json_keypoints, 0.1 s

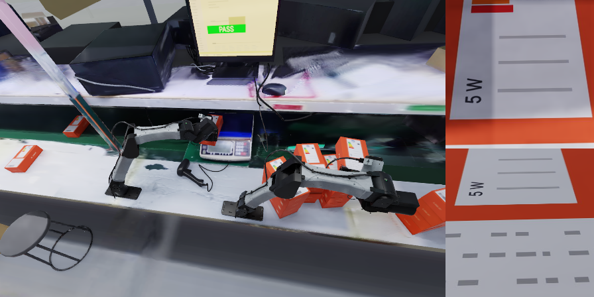R 130 -747 250, 91 -9 -40, -11 -99 -3, 87. L 357 -98 149, 78 -3 -62, -5 -100 -2, 87. Camera -341 -395 905, 60 20 -77, 20 -98 -10
{"right": {"points": [20.7, -736.2, 297.9, 136.1, -693.3, 251.9, 124.7, -799.8, 248.7]}, "left": {"points": [263.0, -94.8, 223.8, 354.2, -151.9, 148.2, 360.0, -44.7, 150.5]}}

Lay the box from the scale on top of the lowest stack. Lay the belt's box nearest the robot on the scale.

{"right": {"points": [12.0, -737.6, 301.0, 127.6, -717.5, 259.6, 120.2, -782.9, 259.5]}, "left": {"points": [270.1, -97.3, 235.1, 364.1, -135.0, 162.9, 367.6, -69.7, 162.9]}}
